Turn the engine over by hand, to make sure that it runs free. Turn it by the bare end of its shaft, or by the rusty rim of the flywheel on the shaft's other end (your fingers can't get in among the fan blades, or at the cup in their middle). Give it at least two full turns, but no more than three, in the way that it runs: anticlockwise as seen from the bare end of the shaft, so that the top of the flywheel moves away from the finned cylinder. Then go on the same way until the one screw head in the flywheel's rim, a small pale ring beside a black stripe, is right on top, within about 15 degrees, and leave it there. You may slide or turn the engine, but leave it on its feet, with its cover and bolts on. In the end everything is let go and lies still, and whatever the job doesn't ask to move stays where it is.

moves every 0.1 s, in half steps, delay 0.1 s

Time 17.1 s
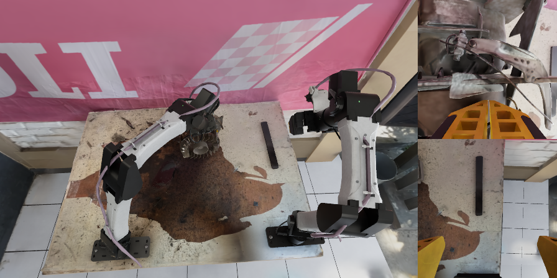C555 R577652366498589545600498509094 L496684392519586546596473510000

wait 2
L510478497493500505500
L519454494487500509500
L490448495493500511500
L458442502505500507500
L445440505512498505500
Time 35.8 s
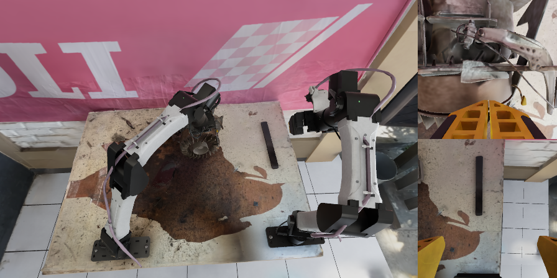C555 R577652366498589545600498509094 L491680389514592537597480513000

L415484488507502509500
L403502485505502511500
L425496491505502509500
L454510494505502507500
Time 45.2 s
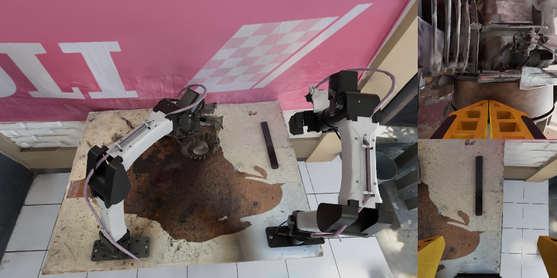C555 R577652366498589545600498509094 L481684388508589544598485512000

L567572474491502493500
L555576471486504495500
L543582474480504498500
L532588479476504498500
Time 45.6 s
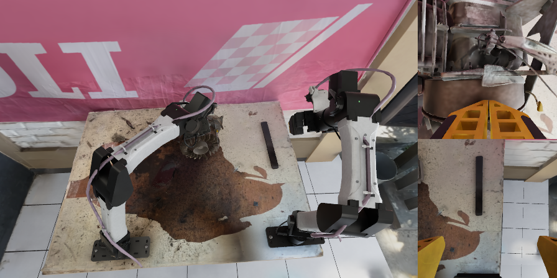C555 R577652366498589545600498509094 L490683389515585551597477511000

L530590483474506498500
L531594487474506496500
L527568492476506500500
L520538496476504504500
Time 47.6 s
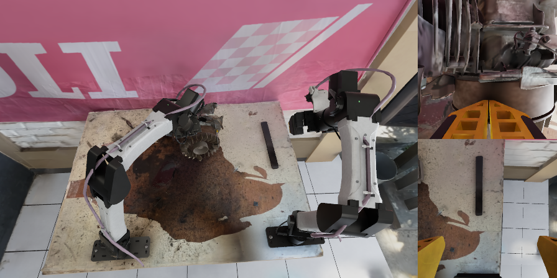C555 R577652366498589545600498509094 L481684388508589544598485512000

L569572472489502493500
L557576471484504497500
L545582474480504496500
L536586479476506498500
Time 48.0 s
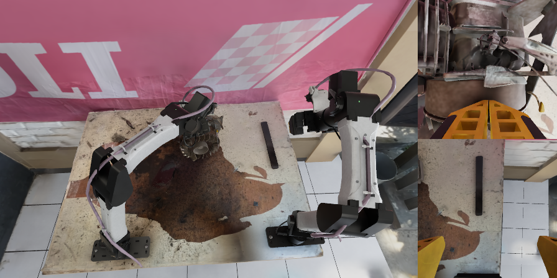C555 R577652366498589545600498509094 L489683389514585550597478511000

L534592483476506496500
L534594485474506496500
L527568490474506500500
L519536494475504506500
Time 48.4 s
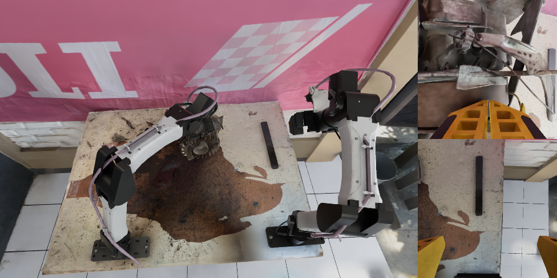C555 R577652366498589545600498509094 L496684390522584549595470510000

L512498497479502508500
L512462501485502507500
L484452502493500505500
L455454504500500504500
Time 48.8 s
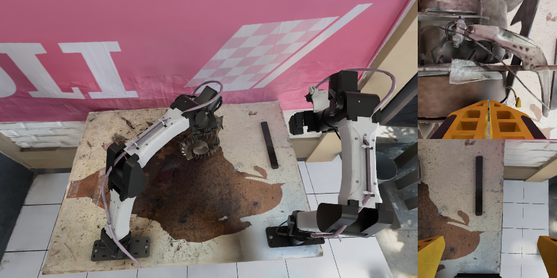C555 R577652366498589545600498509094 L497681389517590540597477512000

L428468497499500510500
L434468498501502508500
L424478493503502508500
L415500484501504510500
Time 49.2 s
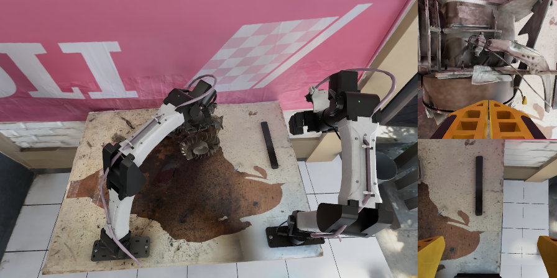C555 R577652366498589545600498509094 L489677389514591540597480512000

L403518483499502514500
L425512489499502512500
L457524490501504508500
L481540492501504506500
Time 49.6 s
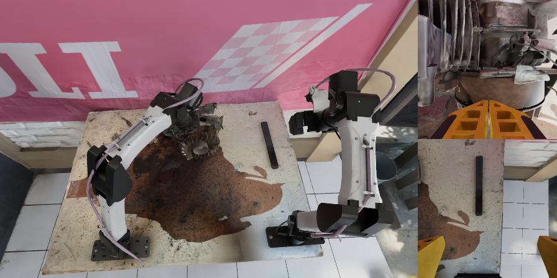C555 R577652366498589545600498509094 L479680388511592539598483512000

L508552483499502506500
L530550477
L534536477
L555554475496500498500
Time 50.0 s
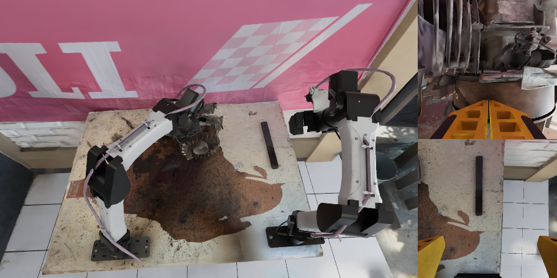C555 R577652366498589545600498509094 L480684388509590543598485512000

L571572473491502493500
L557578469484504497500
L543582474480504498500
L532586479476504498500
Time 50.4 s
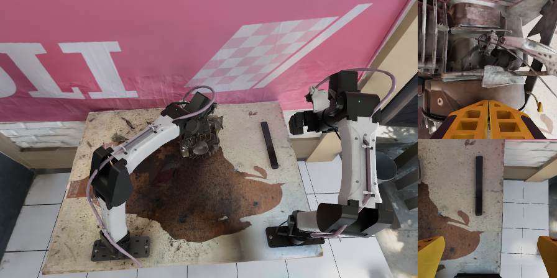C555 R577652366498589545600498509094 L490683389514585551597477511000

L532590483474506496500
L531594487474506496500
L527568490476506500500
L520538496475504506500
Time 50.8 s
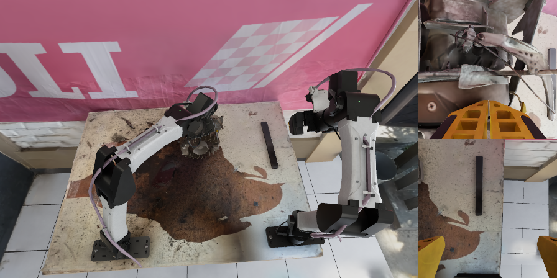C555 R577652366498589545600498509094 L496684390522584549595470510000

L514498497479502508500
L512462501485502507500
L484452502493502505500
L455452504500500504500
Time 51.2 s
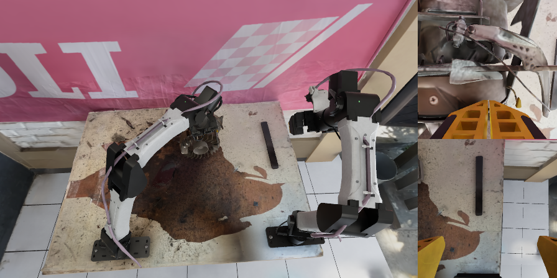C555 R577652366498589545600498509094 L497680389517590541596476512000

L428468497499502510500
L434470498501502508500
L424478493503502508500
L415500484501502510500
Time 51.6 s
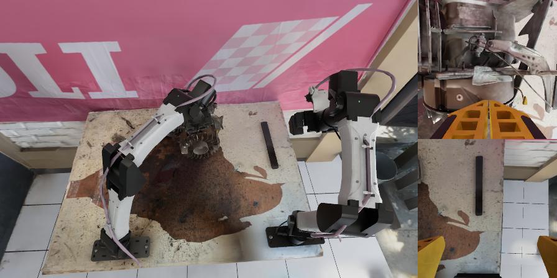C555 R577652366498589545600498509094 L489677389514591540597480512000

L405518483499502514500
L427514487499502512500
L457524492501504508500
L480540494501504506500
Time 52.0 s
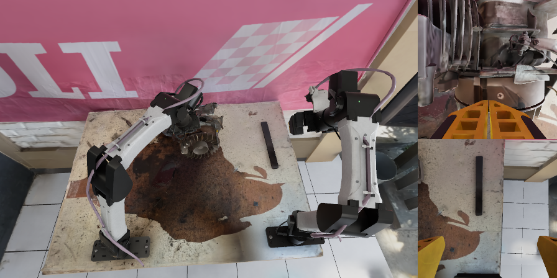C555 R577652366498589545600498509094 L479681388511591539598483512000

L508550483499502506500
L531550475499500506500
L534536475
L553554475494500497500
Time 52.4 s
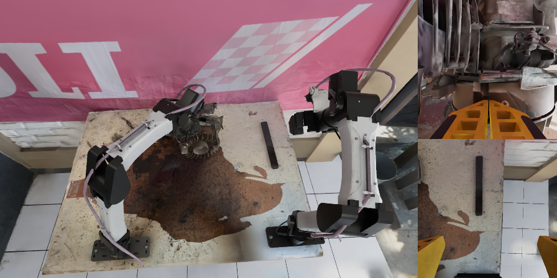C555 R577652366498589545600498509094 L481684389508589544598485512000

L571572473489504493500
L557576471484504495500
L545582474480504496500
L534586477476504498500
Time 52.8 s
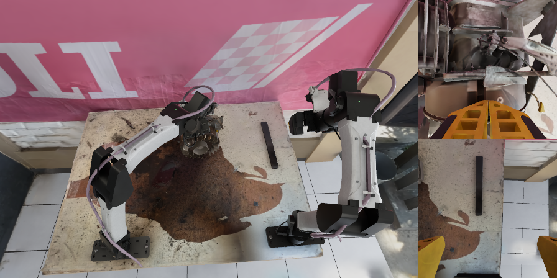C555 R577652366498589545600498509094 L489683389514585550597478511000

L532590481476506496500
L534594485474506496500
L529568491474506500500
L521538494475504506500
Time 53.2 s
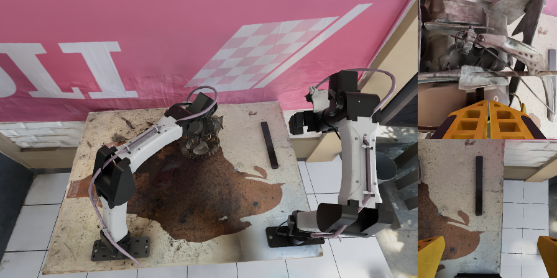C555 R577652366498589545600498509094 L496684391522584549595470510000

L512498497479504508500
L512462499485502507500
L512464503494502501500
L513474509
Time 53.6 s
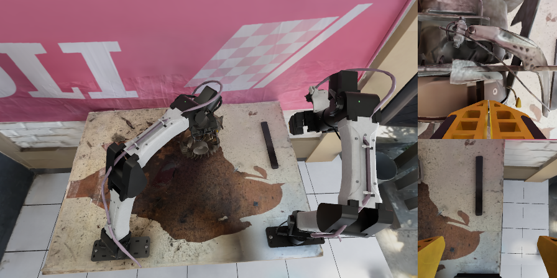C555 R577652366498589545600498509094 L497681390517590541596476512000

L506502501
L502514498494500503500
L502516498494500503500
L502514498
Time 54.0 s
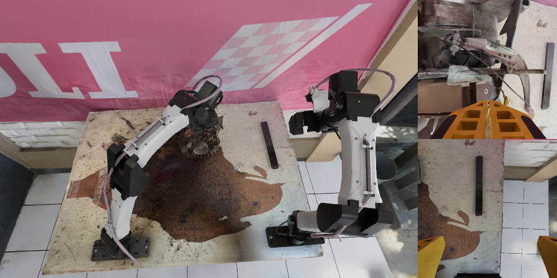C555 R577652366498589545600498509094 L498678391518589541596475511000

L502510498
L500504498
hold
hold
